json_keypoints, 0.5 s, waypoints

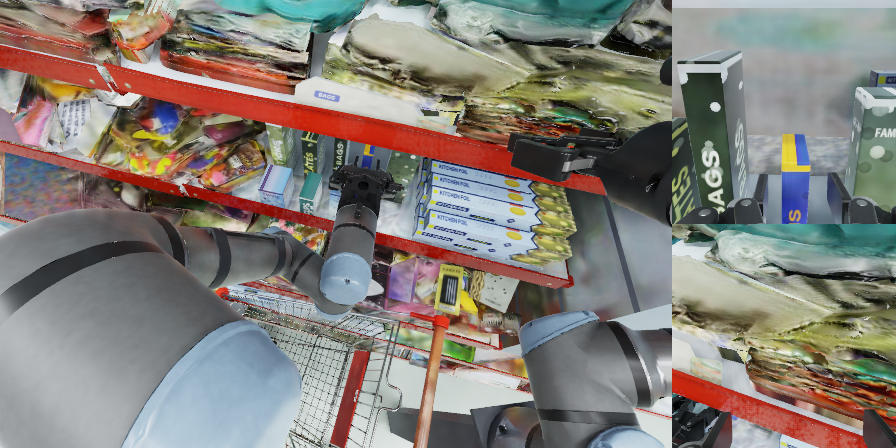R 372 -307 412, 84 0 -54, 2 -100 2, 88. L 563 -154 163, 94 -29 -19, -30 -95 0, 44. Camera 130 -12 655, 50 -10 -86, -11 -99 5
{"right": {"points": [270.6, -307.1, 475.9, 371.0, -253.1, 410.4, 372.8, -360.6, 412.7]}, "left": {"points": [450.9, -118.7, 186.5, 553.7, -184.5, 163.6, 572.8, -123.4, 163.3]}}

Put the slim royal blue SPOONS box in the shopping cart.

{"left": {"points": [488.9, -130.2, 178.3, 597.7, -176.9, 155.2, 605.0, -153.7, 155.2]}}
